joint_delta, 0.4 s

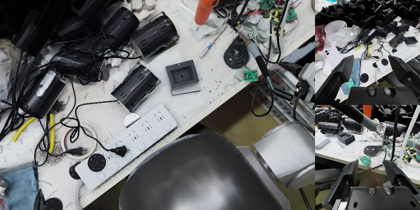R joints 17 -22 -51 40 17 -29 84, 103 -342 68, 85 33 -41, 36 -93 -1, 58. L joints 20 40 74 -51 -16 74 -81, 164 278 231, 76 -31 -57, -37 -93 1, 80. Camera 101 14 761, 14 -9 -99, -53 -85 0

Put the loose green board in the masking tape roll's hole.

R497496572591533400467499
